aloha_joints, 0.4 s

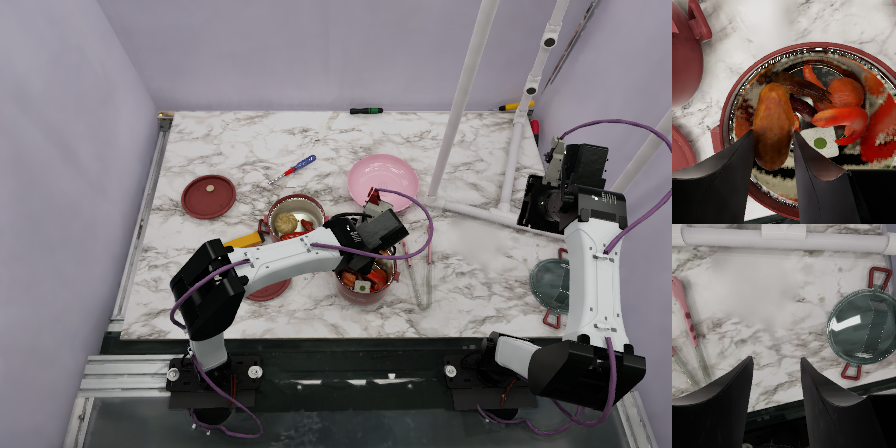R joints -15 68 74 -61 0 0, 259 -370 222, 54 -14 -83, -25 -97 1, 39. L joints -62 103 78 -43 -25 -30, 235 -7 103, 54 -11 -84, -39 -91 -14, 30. Camera -169 51 972, 49 -2 -87, -1 -100 1
[-1.079, 1.794, 1.367, -0.758, -0.436, -0.529, 0.35, -0.265, 1.181, 1.283, -1.072, 0.001, -0.001, 0.46]

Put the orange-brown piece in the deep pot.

[-1.083, 1.822, 1.321, -0.682, -0.440, -0.542, 0.47, -0.265, 1.181, 1.283, -1.072, 0.001, -0.001, 0.44]
